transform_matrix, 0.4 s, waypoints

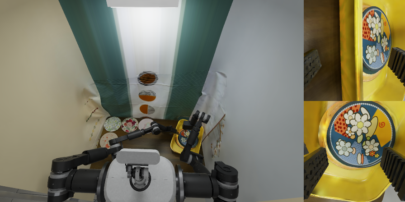R 473 -367 144, 0 0 -100, -5 -100 0, 62. L 484 -241 73, 9 -69 -72, -30 -71 64, 80. Camera -109 -58 1276, 63 3 -77, 4 -100 -1
right matrix: 0.999 -0.045 0.002 0.473 -0.045 -0.999 0.000 -0.367 0.002 0.000 -1.000 0.144; gripper: 0.062
left matrix: 0.951 -0.296 0.091 0.484 -0.154 -0.707 -0.690 -0.241 0.269 0.642 -0.718 0.073; gripper: 0.080

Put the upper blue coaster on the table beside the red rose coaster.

right matrix: 0.999 -0.046 0.002 0.473 -0.046 -0.999 0.000 -0.367 0.002 0.000 -1.000 0.144; gripper: 0.060
left matrix: 0.954 -0.285 0.091 0.483 -0.146 -0.709 -0.689 -0.242 0.261 0.645 -0.719 0.072; gripper: 0.040
